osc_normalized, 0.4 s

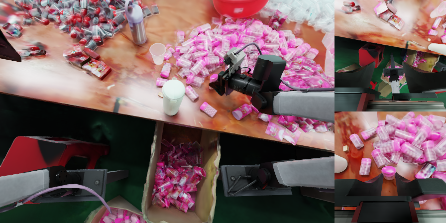R 365 -206 46, 66 59 -47, 66 -75 -1, 36. L 276 356 310, 48 -2 -88, -3 -100 1, 87. Camera 52 1 558, 34 -2 -94, -3 -100 1

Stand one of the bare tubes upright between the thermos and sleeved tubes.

[0.035, -0.009, -0.029, 0.168, -0.303, -0.059, 0.41, 0.000, 0.000, 0.000, 0.000, 0.000, 0.000, -1.00]
